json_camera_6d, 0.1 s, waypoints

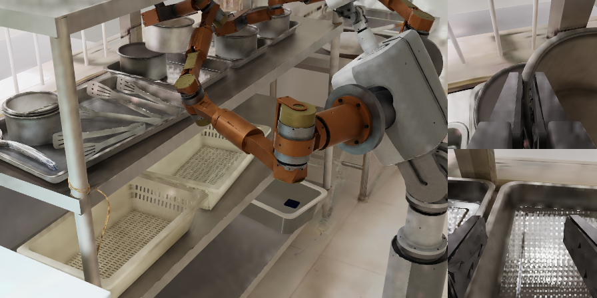R -55 -442 2270, -85 10 52, 43 -44 79, 40. L -238 -423 2027, -63 3 78, 73 -31 61, 2. Base. Camera 771, 0 -89 -46
{"right": {"position": [-0.055, -0.442, 2.270], "rotation": [-0.310, -0.891, -0.331, 0.427, -0.442, 0.789], "gripper": 0.040}, "left": {"position": [-0.238, -0.423, 2.027], "rotation": [-0.258, -0.950, -0.174, 0.732, -0.310, 0.607], "gripper": 0.002}, "base": [0.000, 0.000, 0.000]}

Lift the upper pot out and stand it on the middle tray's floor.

{"right": {"position": [-0.048, -0.462, 2.292], "rotation": [-0.283, -0.907, -0.310, 0.546, -0.419, 0.726], "gripper": 0.040}, "left": {"position": [-0.156, -0.414, 2.026], "rotation": [-0.260, -0.949, -0.181, 0.732, -0.316, 0.604], "gripper": 0.000}, "base": [0.000, 0.000, 0.000]}
